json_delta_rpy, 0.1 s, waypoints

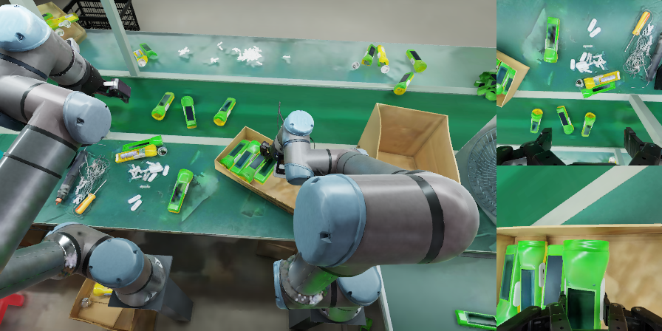R 418 -93 94, 21 18 -96, -48 -84 -26, 42. L 372 370 420, 46 1 -89, -3 100 0, 88. Camera -176 -35 936, 57 3 -82, 7 -100 1

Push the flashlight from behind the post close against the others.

{"right": {"position": {"x": 7.9, "y": 2.5, "z": -30.0}, "rotation": {"roll": 0.2, "pitch": 0.7, "yaw": -0.6}, "grip": 0.02}}
